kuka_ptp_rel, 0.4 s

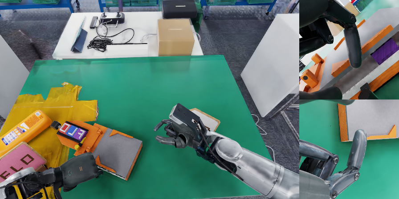R joints -40 -30 66 -86 -41 -2 9, 399 -57 205, -22 93 -28, 92 10 -38, 28, tips 75 129 61, 55 130 143, 33 95 74, 11 104 76, -11 113 68. L joints -29 40 -67 -92 -71 3 -15, 310 173 63, 32 -13 -94, -7 98 -17, 25, tips 47 -127 87, 4 -131 146, -10 -96 73, -31 -98 75, -50 -97 68. Camera 153 -23 734, 59 -2 -81, -2 -100 1

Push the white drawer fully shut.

R: GRIP(32.9)
L: PTP_REL {A1 1.92, A2 10.77, A3 1.88, A4 -19.33, A5 3.30, A6 -8.21, A7 3.14}
L: GRIP(50.1)
L: SET_thumb({thumb_x 5.1, thumb_y 4.0, thumb_z 10.4})
L: SET_index({index_x -1.7, index_y -11.7, index_z 4.8})
